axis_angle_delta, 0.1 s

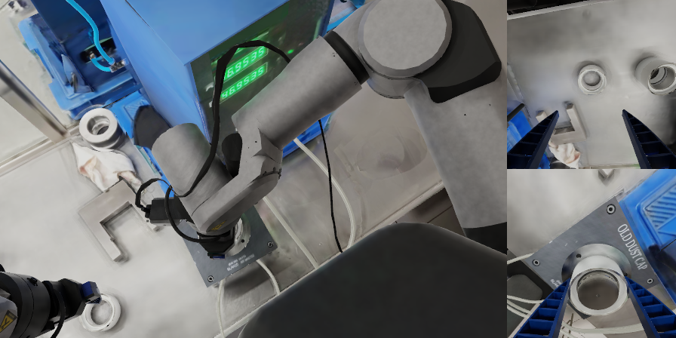R 296 -20 118, 1 0 -100, 82 -57 1, 70. L 305 266 161, 0 0 -100, 11 99 0, 85. Camera 140 17 860, 29 -18 -94, -54 -84 0

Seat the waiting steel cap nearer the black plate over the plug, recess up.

right position: 0.0 0.0 -0.1; rotation: 0.00 0.00 1.00 23.5; gripper: 6.3
left position: 0.0 0.0 0.0; gripper: 8.6
